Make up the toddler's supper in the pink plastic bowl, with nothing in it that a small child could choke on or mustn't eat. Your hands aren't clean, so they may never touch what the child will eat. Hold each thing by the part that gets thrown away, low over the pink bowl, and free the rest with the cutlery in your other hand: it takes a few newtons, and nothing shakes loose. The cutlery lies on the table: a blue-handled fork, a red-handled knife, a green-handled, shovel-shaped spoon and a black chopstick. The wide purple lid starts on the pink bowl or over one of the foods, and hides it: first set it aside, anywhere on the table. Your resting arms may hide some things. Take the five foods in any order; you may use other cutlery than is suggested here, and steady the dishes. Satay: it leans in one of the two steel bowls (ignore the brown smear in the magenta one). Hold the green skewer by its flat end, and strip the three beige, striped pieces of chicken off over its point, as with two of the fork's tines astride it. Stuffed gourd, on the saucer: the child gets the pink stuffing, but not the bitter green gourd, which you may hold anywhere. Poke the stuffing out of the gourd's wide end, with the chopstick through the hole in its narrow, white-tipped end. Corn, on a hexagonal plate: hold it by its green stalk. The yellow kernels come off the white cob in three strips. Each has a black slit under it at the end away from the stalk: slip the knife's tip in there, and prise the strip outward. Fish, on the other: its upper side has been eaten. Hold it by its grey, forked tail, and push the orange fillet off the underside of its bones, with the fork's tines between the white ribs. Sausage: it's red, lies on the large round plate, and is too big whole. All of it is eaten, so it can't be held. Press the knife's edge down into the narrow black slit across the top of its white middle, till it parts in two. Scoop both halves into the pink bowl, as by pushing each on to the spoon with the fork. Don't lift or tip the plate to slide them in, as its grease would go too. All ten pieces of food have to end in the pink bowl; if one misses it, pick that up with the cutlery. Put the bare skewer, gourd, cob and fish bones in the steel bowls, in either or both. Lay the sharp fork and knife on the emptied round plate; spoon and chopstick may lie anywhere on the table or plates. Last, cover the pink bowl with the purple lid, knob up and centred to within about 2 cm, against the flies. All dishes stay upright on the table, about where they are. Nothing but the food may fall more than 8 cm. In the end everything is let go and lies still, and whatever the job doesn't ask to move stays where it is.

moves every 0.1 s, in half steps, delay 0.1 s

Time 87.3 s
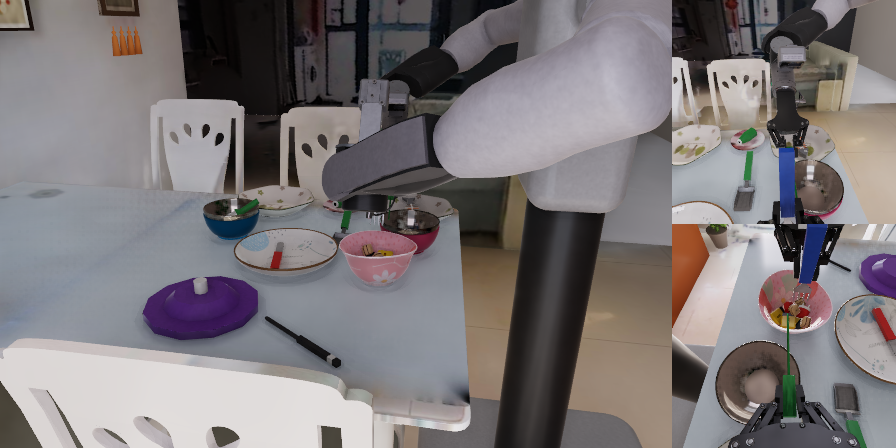C521 R527585502491563423401501513013e594506590 L518571472516535592598500482015e551513352

R526470532540468505490
R519484525532474503490
R513498515524480503490
R509530506514488501490
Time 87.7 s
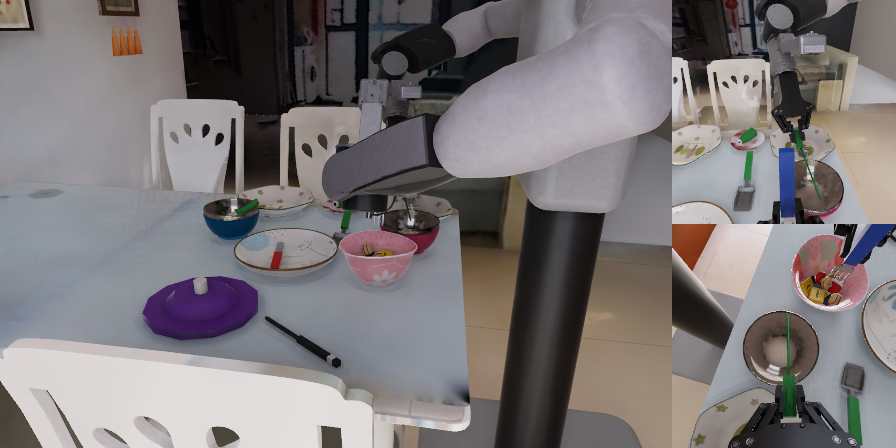C521 R533581509505583445400500491013e592501590 L518571472516535592598500482015e551513352

R506552499506494499490
R506554499
R505542497e495524497
R502526498e498520498
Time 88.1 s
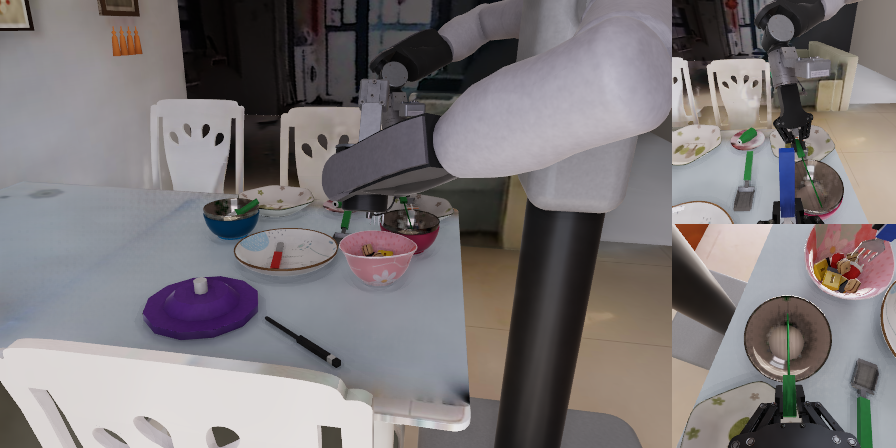C521 R534589510507586450401500487013e589503589 L518571472516535592598500482015e551513352

R501514494
R499508496498500502514
R497504497498500502512
R498502500500500500509
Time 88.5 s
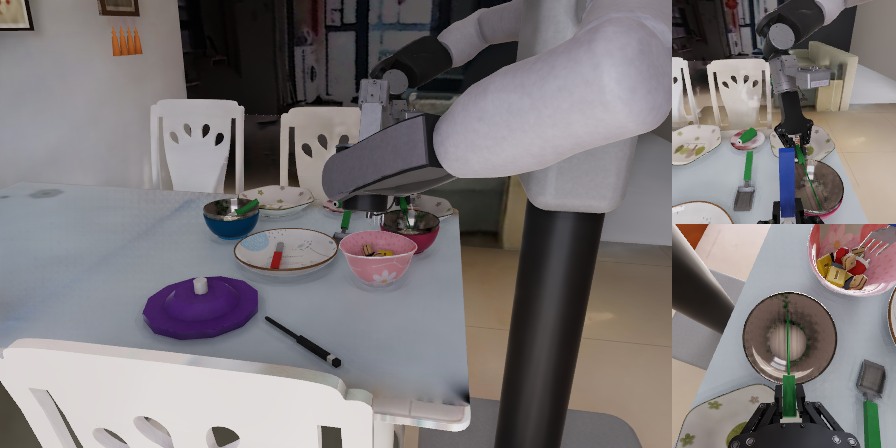C521 R535592510507586449401500487018e589505589 L518571472516535592598500482015e551513352

hold
hold
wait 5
R500486500
R500472500
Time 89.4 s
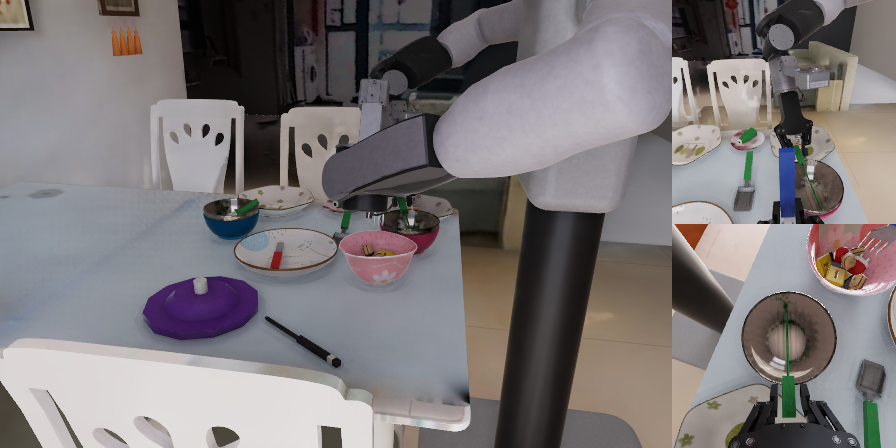C521 R534593510507586449401500487024e589505589 L518571472516535592598500482015e551513352

R500450502
R498436508
R500456527496504501512
R505482544493506503512
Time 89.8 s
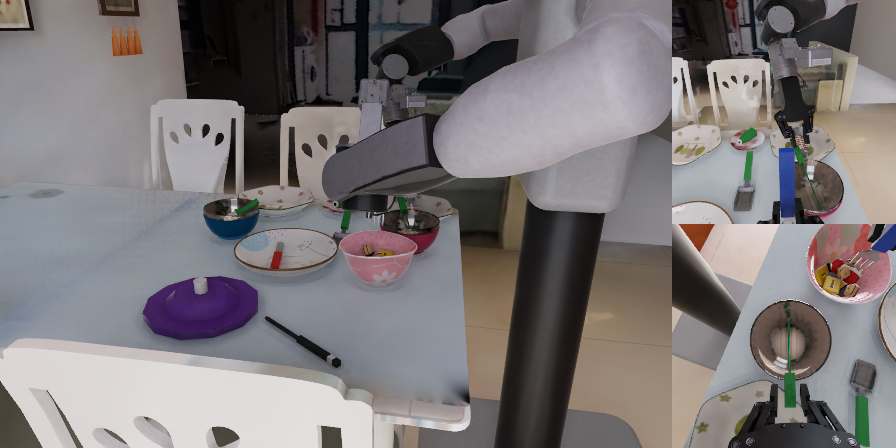C521 R535584511508586449401501486024e591503590 L518571472516535592598500482015e551513352

R516512577492508500508
R522532597490510498500
R528546615491512496500
R530546617490512498500
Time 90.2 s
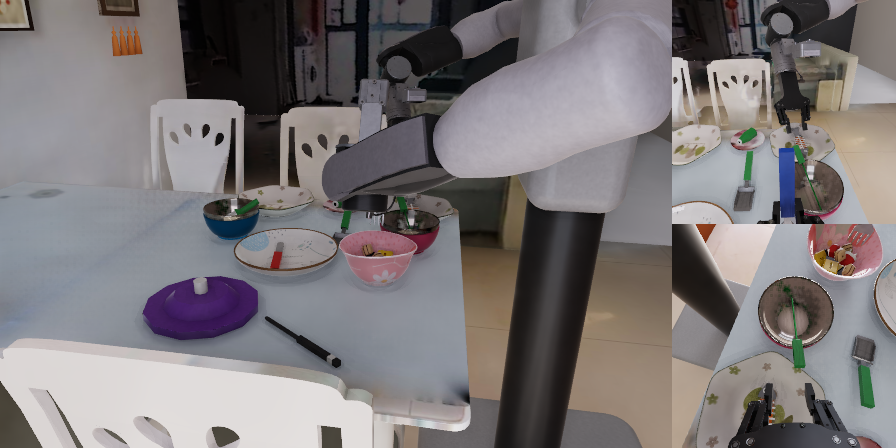C521 R538585526505582442401499490035e603501592 L518571472516535592598500482015e551513352

R527544610490512498500
R525540600491512496500
R519530572493508496500
R514520548497506497500
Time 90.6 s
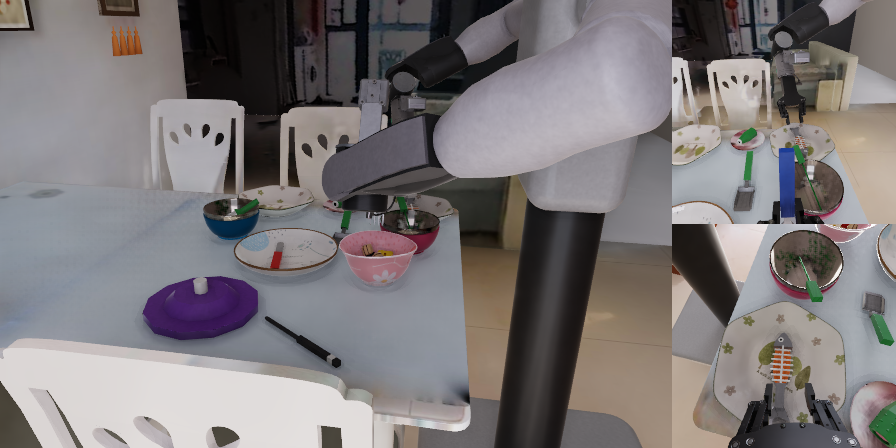C521 R542592544502578437400499496035e609500592 L518571472516535592598500482015e551513352

R508510520
R505504505
hold
hold
